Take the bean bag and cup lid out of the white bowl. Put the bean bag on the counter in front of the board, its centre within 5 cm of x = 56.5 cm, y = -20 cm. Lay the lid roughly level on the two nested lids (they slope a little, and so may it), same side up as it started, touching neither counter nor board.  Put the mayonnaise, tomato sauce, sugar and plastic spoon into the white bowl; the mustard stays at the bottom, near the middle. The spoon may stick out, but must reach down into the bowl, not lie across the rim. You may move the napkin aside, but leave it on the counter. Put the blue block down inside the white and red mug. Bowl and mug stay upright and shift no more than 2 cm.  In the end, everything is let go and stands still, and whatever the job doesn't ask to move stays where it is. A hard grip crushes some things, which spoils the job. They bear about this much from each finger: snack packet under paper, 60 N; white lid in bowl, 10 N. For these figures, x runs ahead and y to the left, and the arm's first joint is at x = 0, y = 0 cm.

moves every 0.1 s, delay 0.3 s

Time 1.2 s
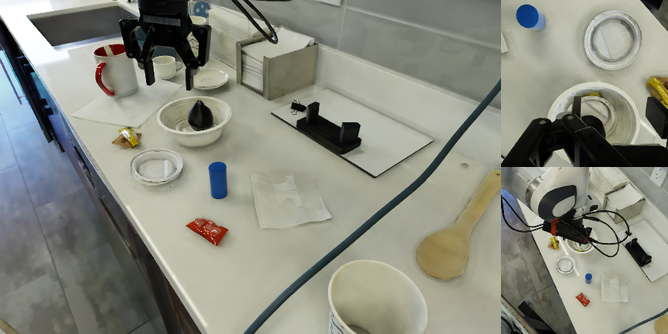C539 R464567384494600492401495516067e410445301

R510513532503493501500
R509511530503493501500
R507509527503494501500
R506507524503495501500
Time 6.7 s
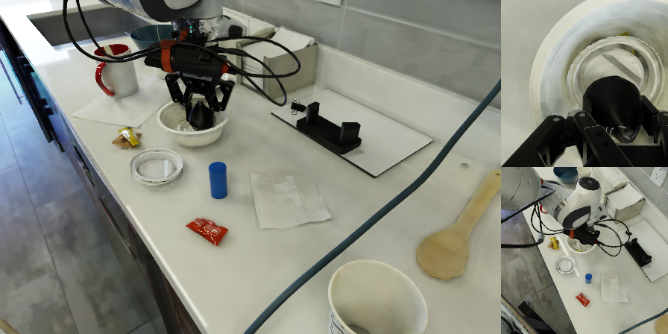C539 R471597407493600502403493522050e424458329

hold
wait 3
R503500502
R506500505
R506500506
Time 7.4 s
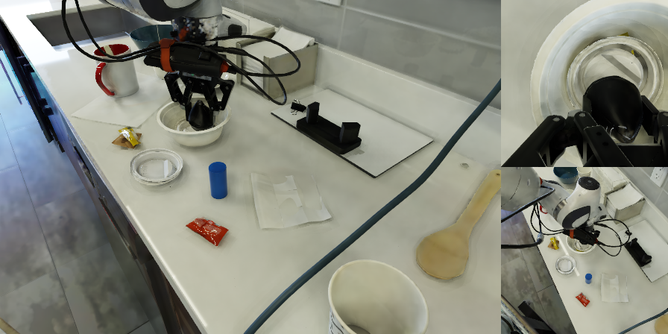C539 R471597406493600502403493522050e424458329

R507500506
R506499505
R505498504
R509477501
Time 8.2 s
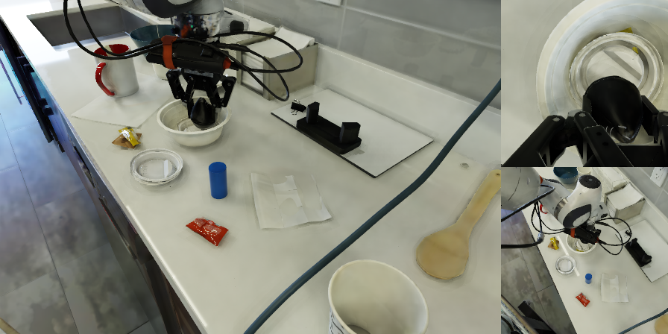C539 R473594407494600502402493521050e423457327

R542469471499500499490
R539480474
R538495477498500500490
R538506479498500500490
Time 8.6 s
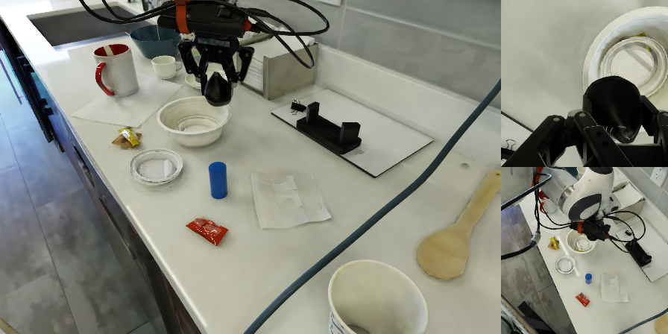C539 R483578402496600503402495522050e422453320

R538513480498500499490
R538522482
R539530485
R540535488499500498490
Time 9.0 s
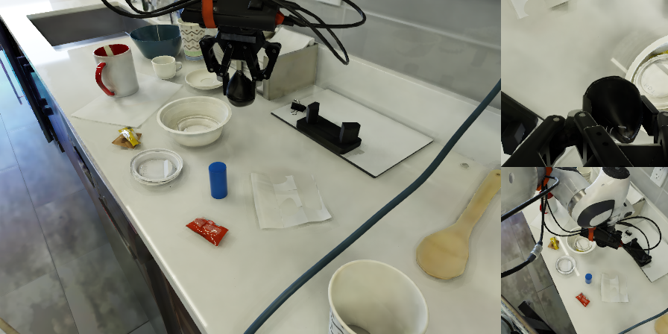C539 R494575393497600502403497522050e423452316

R531529495
R527530499
R523528501
R522527502
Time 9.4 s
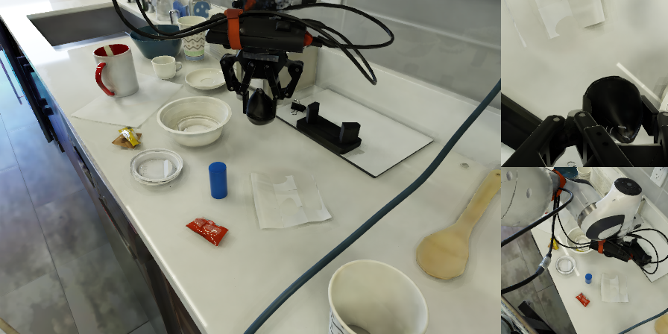C539 R504581385498600501402498522050e427454318

R521526502500500499490
R519524503
R517521505
R514516506
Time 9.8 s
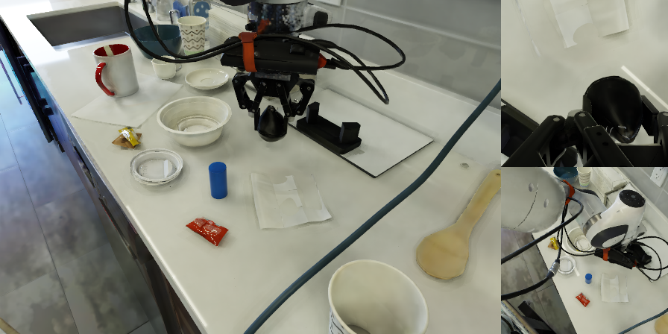C539 R508588382500600499402500521050e431457320

R512515507
R510515508
R509516508
R508516508
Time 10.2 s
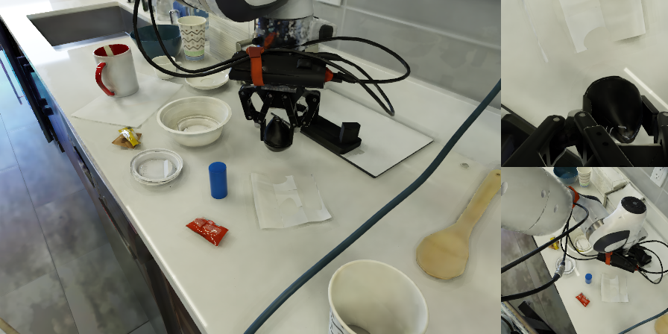C539 R511592381500600499402500521050e433459322

R508515508
R508514509
R507512509
R507510509
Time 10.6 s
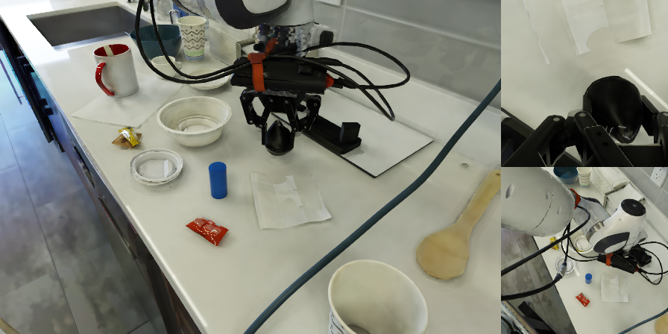C539 R511594380500600498402501521050e434460323

R507509509
R507508509
R507508509502501501517
R506507508502501501517
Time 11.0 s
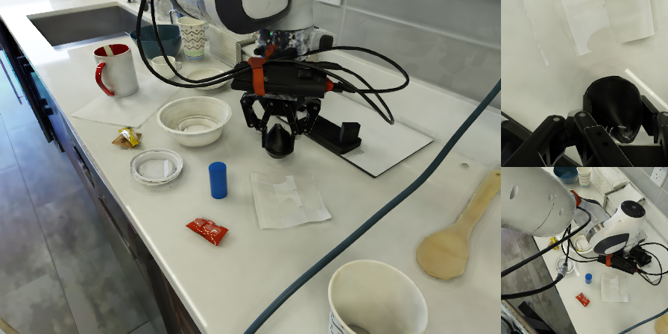C539 R511595380501600498402501521050e435461324

R504506506501500500517
R502503503501500500511
R500501502
hold
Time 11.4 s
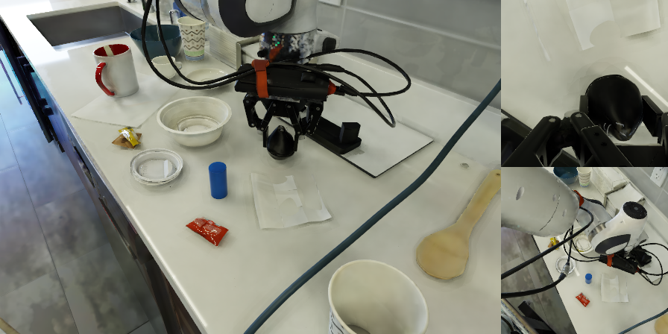C539 R513597382500600500402500522060e436462325

R499498499
R499498499
R498498499
R498498499
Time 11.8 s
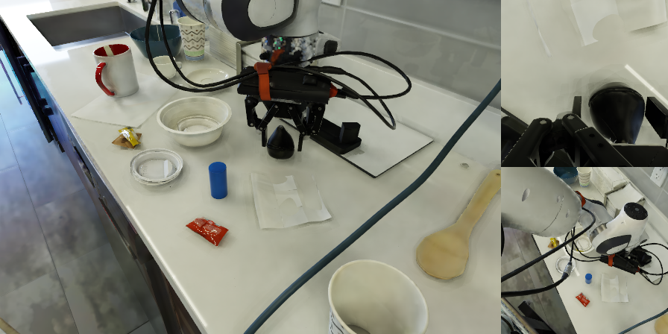C539 R514598383500600500402500522067e437463326

R498498499
R498498499
R498498499
R498499498
R498499498
R498499498
R498499498
R498499498
R498499499
R499499499
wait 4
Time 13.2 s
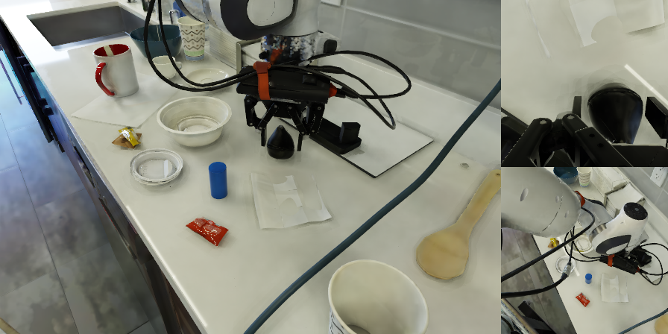C539 R513597383500600501402500522067e436462325

R495481502
R489461503
R476457506499492501460
R463460507497485502460
R454471508496479502460
R451482507496476502464
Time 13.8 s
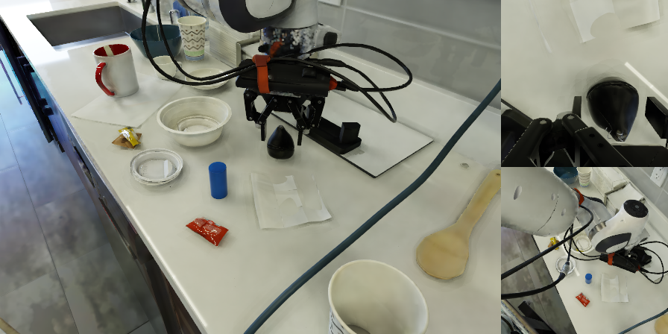C539 R513593384500600502402500521065e435460324

R451489506496475502475
R453493505496475503485
R454494505496475503495
R455495506496475502500
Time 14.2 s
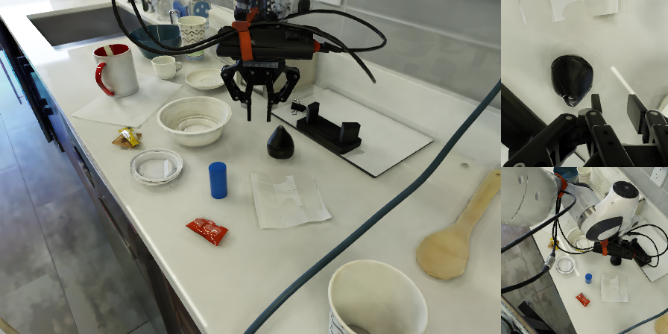C539 R500584388498600501400498501028e428455319

R456498506496475502500
R455500507497475502500
R458502506497476502500
R464503504497479502500
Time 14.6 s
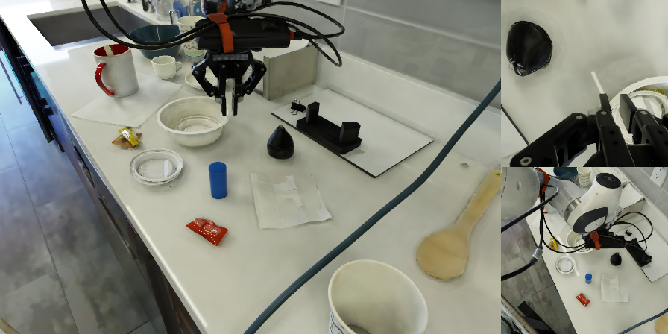C539 R486582392496600499403495476018e424452317

R471502503497482501500
R483501500497488501500
R487500500498490500500
R489500500498491500500
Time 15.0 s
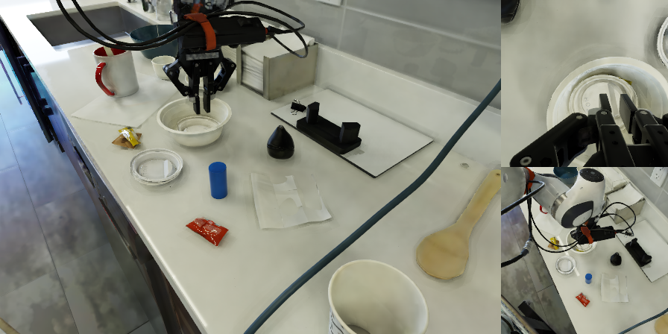C539 R473584395493600498412493454018e420451317

R488499500498492500500
R489499501498493500500
R490499501498493500500
R491499501498494500500
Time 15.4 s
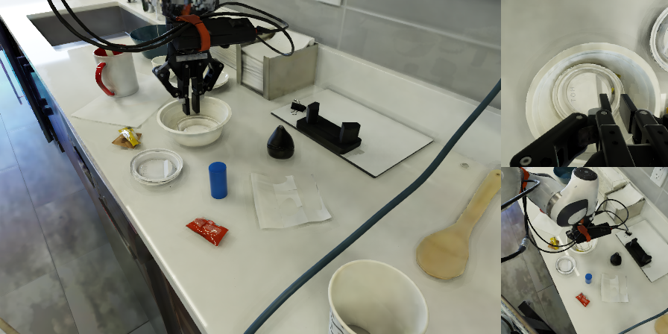C539 R468585396493600497417492445018e419451317

R491499501498494500500
R491499501498494500500
R494499500498496500500
R497498499498498500500
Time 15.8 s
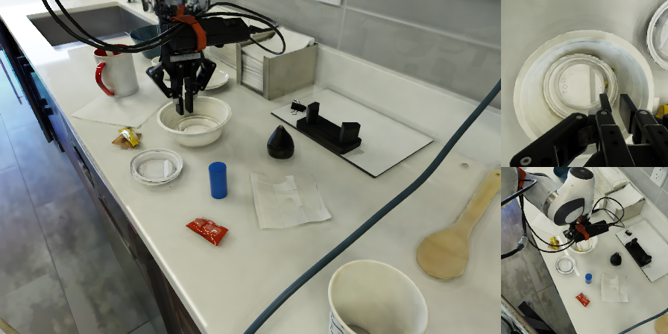C539 R465585397492600496421491440018e419451317

R499498499
R500498499
R500498499
R500498499
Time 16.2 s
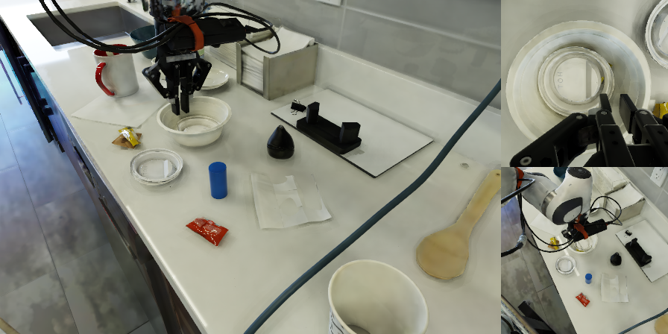C539 R463585397492600496423491437018e418451317

R500498499
R501498499
R502498500
R503499501
R502499501
hold
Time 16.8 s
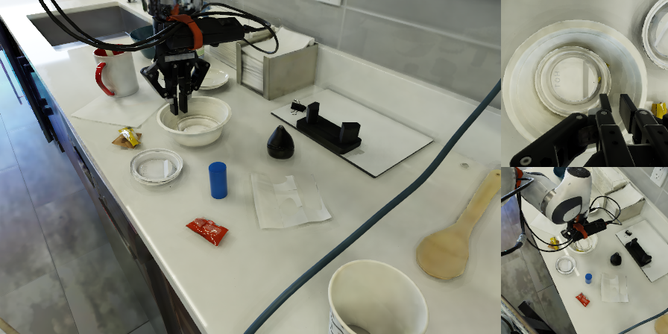C539 R463585397492600495424490436018e418451317

hold
hold
hold
R511508508
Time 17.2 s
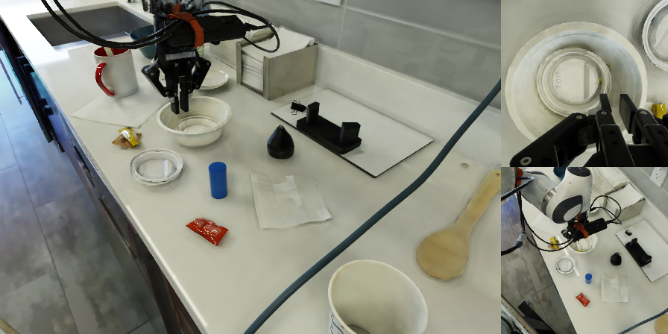C539 R463584397492600494424490436018e418451317

R522515516500503500500
R525518519500503500500
R528529522499504500500
R529537523499504500500
R523534519500503500500
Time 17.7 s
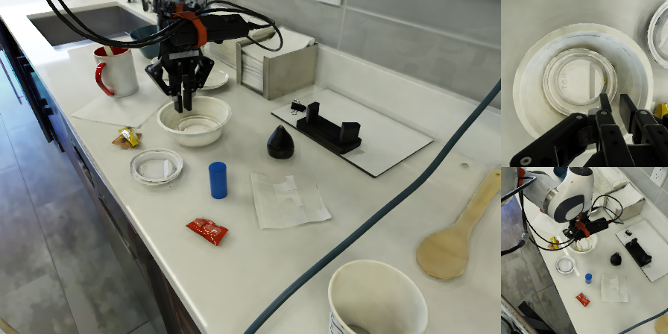C539 R466585398493600495423491437018e419452318

R517531515
R510528510
R507520508
R505515506
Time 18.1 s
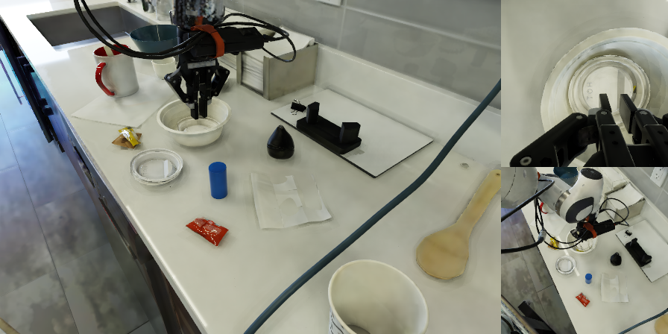C539 R472592402492599493421489440018e424457325

R505510506
R504508505
R504507505
R504507505
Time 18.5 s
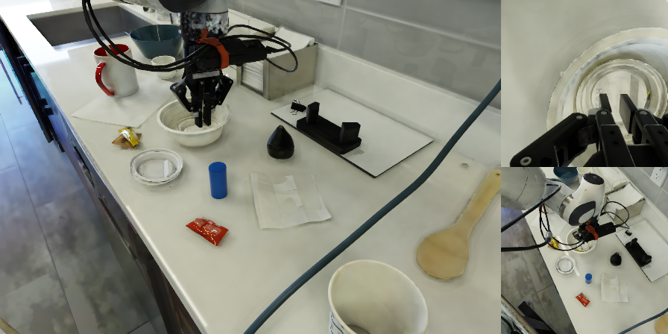C539 R473596403492599493421489440018e426459329

R506507506
R508507507
R508507507
R508506507
R506505507
R505505506
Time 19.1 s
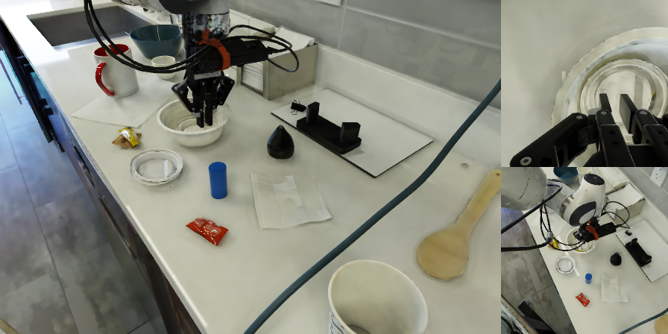C539 R474597404492599493420490440018e427460329

R504505504
R503505503
R501497502
R500490501
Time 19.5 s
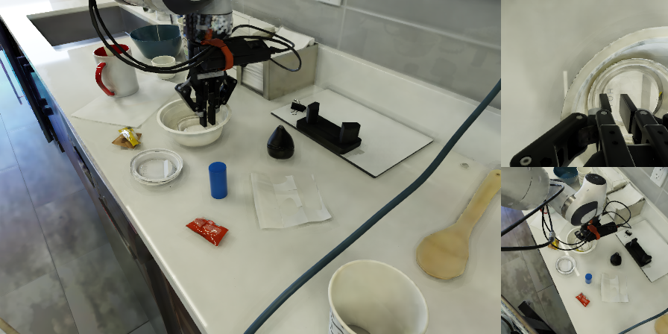C539 R475597405493600494420490441018e428460330

R490478494
R480467486
R474467480
R472471477
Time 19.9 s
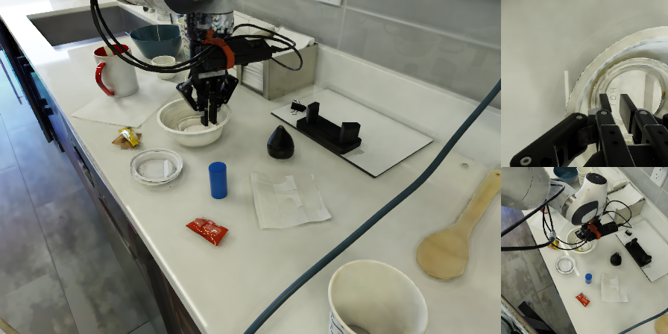C539 R476597406493600494420491441018e427460330

R474478477
R477485479
R480490481
R482492484
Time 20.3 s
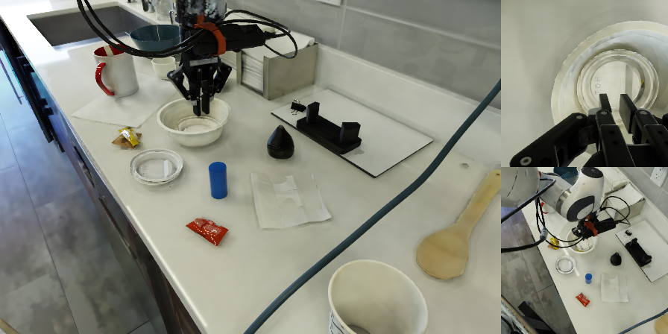C539 R472589404493600495420491440018e424456325

R484492485
R484491487
R484491487
R486492489
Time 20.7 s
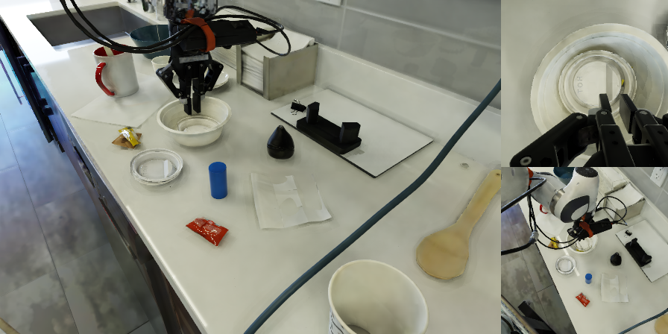C539 R468587401493600495420491440018e421454321

R488493491
R490494492
R491495493
R492496493
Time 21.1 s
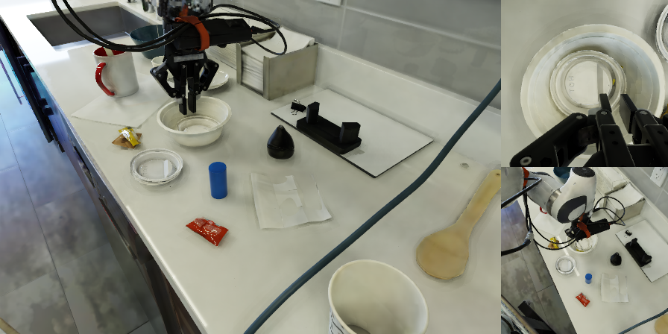C539 R466586399493600495420491440018e420452320

R492496493
R493496494
R495497496
R497498498
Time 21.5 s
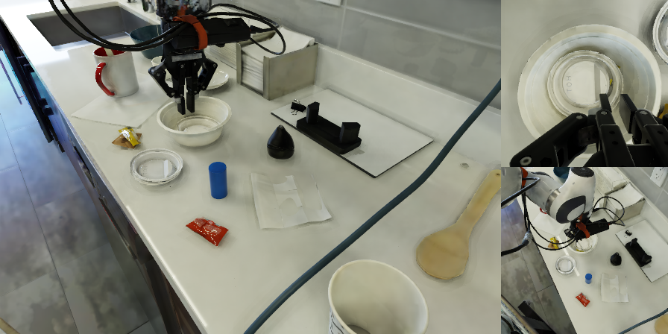C539 R466586398493600495420491440018e420452319

hold
hold
hold
hold
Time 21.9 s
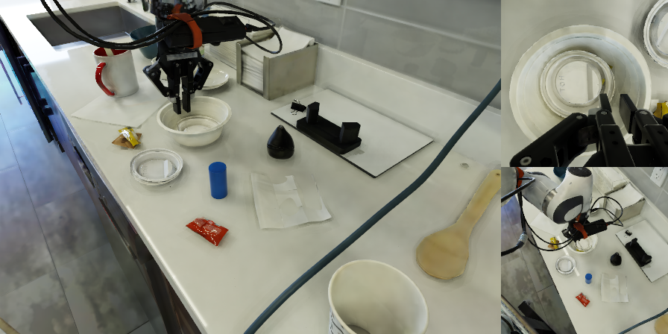C539 R464585397493600495420491440018e418451317

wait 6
R499511501499502501500
R498519500499504501500
R497524500500505501500
R497525501500504500500
R498520503501503500500
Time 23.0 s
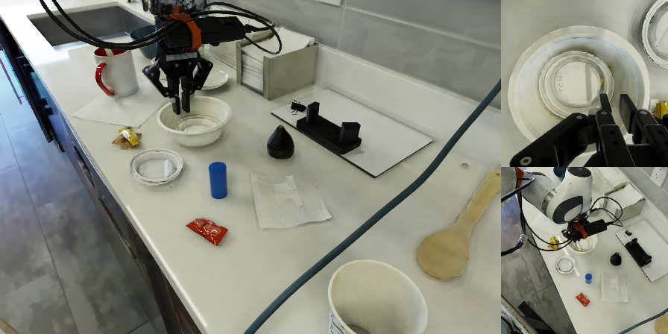C539 R464585397492600494420490441018e419451317

R499516503
R500513504
R500510504
R500509504
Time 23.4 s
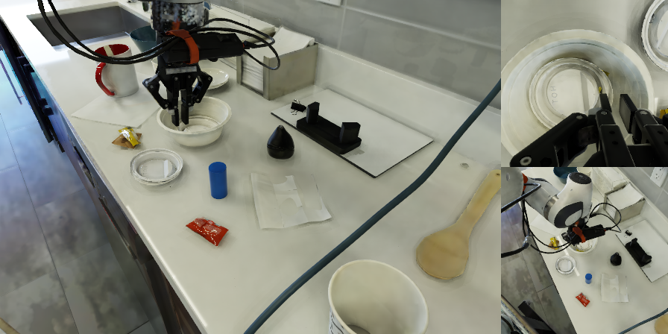C539 R463591396491599492418488444018e420453320

R500510504
R500510503
R499510503
R499510503
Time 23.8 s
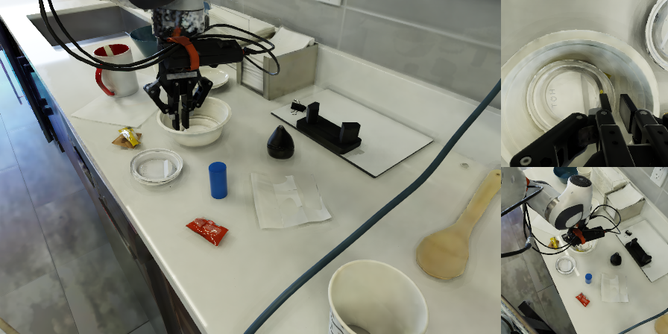C539 R463593396491599492418488445018e421454322

R499509503
R499507504
R499506503
R499505504
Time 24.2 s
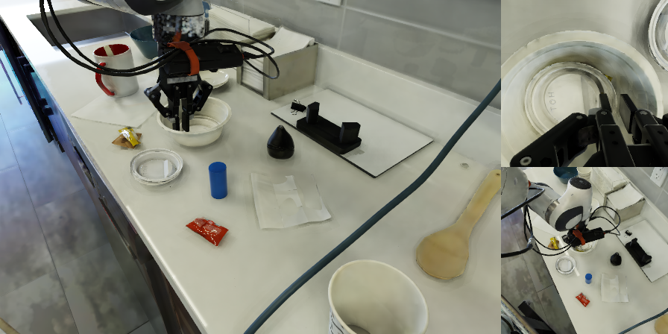C539 R463595395491599492418488445018e422454322

R500504504
R500504504503501499493
R500503504503501499493
R499503502502500499495
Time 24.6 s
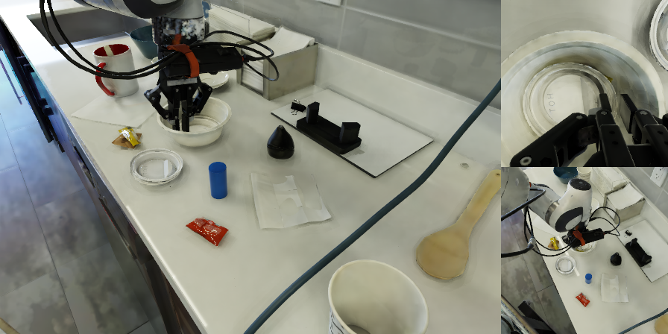C539 R462596395491599492418488445018e422454323

R499502501
hold
hold
hold
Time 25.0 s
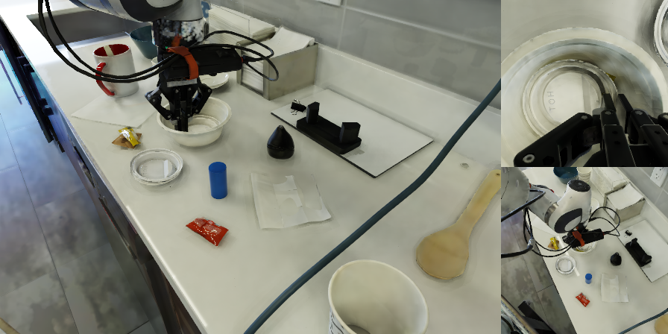C539 R462597396492599494417490445011e422455323

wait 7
R500501500
R500503499
R500504499
R500504499
R500503500
R500503500
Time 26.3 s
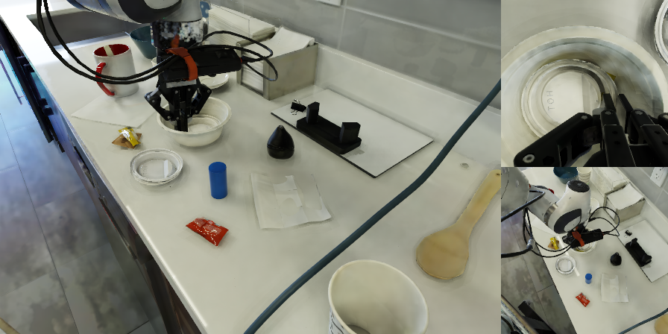C539 R462597396492600495417490445011e422455323

R500503500
R500503500
R500502500
hold
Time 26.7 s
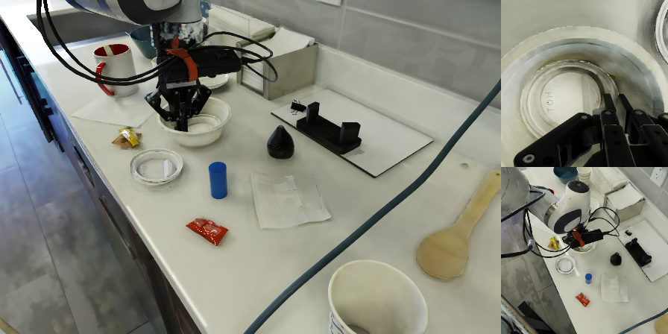C539 R462598396492600495417490445011e422455323

hold
hold
R501495500
R501489500
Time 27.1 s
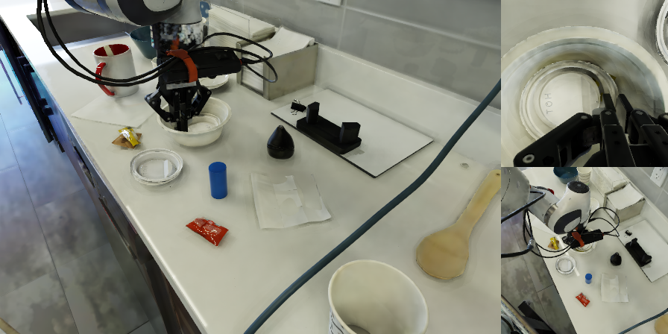C539 R462598396492600495417490445011e422455323

R503469501
R505449502
R504451501
R503459499
R501473495
R500484494
R499489493
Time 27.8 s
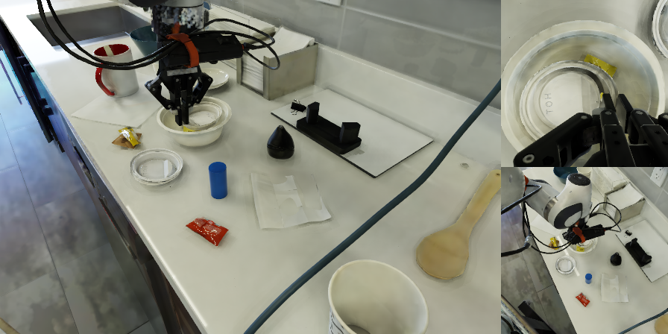C539 R463591398492600496417491445011e420453321

R500489493
R500489495
R502490497
R502493498
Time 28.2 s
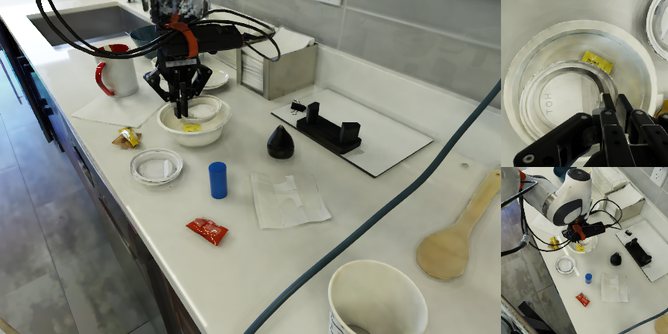C539 R463588398492600495417491445011e419452319

R502497499
hold
R501503499
R501503500
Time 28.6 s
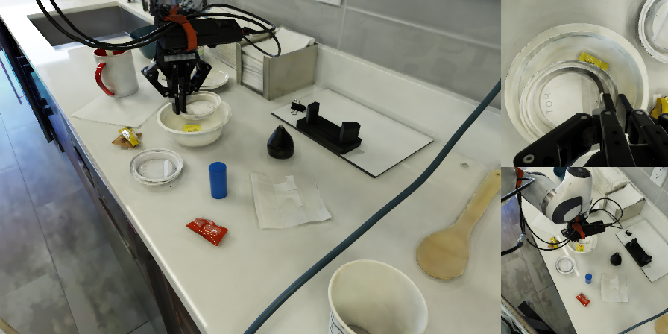C539 R463585397492600495417490445011e418451317

R500503500
R500503500
R500503500
R500503500
R500503500
R500502500
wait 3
